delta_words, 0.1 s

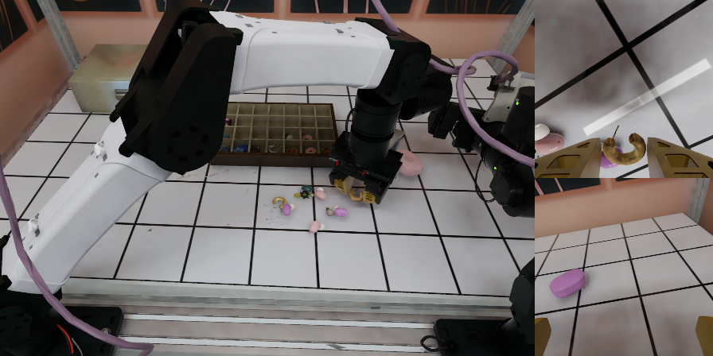R 358 367 501, 14 23 96, 98 11 -17, 93. L 147 429 378, 4 100 2, 83 -2 -55, 24. Camera 468, 0 72 69, 100 1 0

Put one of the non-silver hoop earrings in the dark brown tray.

R right 0 tipaway 0 L left 10 up 41 near 1 tipleft 1 close 1
